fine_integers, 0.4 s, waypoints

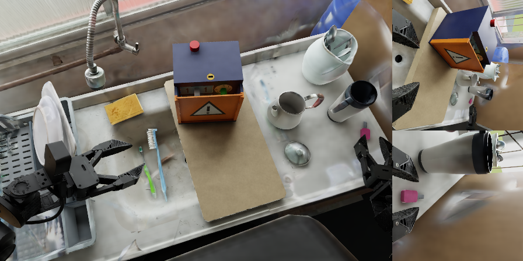R 267 -583 48, 85 -43 -32, -45 -89 1, 45. L 370 96 197, 25 -84 -48, -94 -33 10, 59. Camera 151 12 874, 33 -10 -94, -29 -96 0
26714,-58349,4753,22841,-5257,16410,4528,37021,9590,19724,18728,-12410,10233,5905

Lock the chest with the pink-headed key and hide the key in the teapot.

26598,-58728,4343,22676,-5647,16399,4615,36999,9597,19718,18741,-12402,10215,6024
